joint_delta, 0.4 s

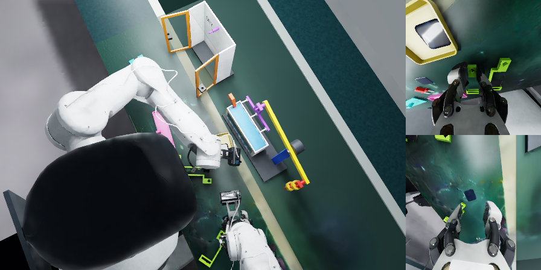R joints 40 -55 -69 -129 -1 9 24, 270 -162 107, 9 24 -97, 95 -32 0, 50. L joints 36 -63 -5 -102 33 44 -78, 279 74 23, 0 1 -100, -49 -87 -1, 19. Camera 187 -75 1213, 10 21 -97, 90 -45 0

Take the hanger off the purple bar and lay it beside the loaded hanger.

R500500500500500500500499 L498499502504499500503481
